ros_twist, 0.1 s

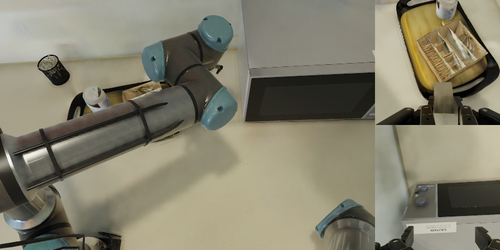R 368 -459 430, 47 0 -88, 3 100 1, 87. L 475 124 193, 10 37 -93, 99 -16 5, 32. Camera 7 0 876, 47 13 -87, 6 -99 -11

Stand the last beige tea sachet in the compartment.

right_twist: {linear: {x: 0.000, y: 0.000, z: 0.000}, angular: {x: 0.00, y: 0.00, z: 0.00}}
right_gripper: {position: 0.087}
left_twist: {linear: {x: 0.157, y: 0.171, z: -0.050}, angular: {x: -0.94, y: -0.01, z: 0.82}}
left_gripper: {position: 0.000}
